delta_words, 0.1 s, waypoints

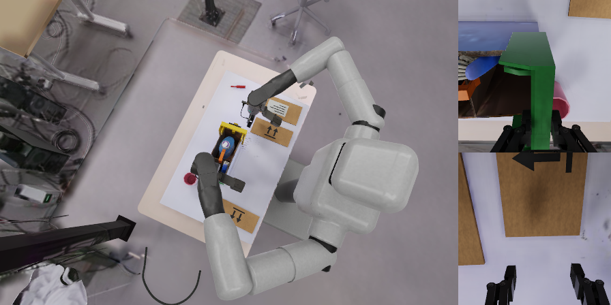R 117 1180 394, 0 100 0, -39 0 -92, 56. L -72 1016 89, 0 100 -1, -39 -1 -92, 19. Camera 1240, 0 98 19, 100 0 0

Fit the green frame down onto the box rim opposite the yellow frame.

R right 1 cw 1 close 1 L down 4 tipaway 0 close 19
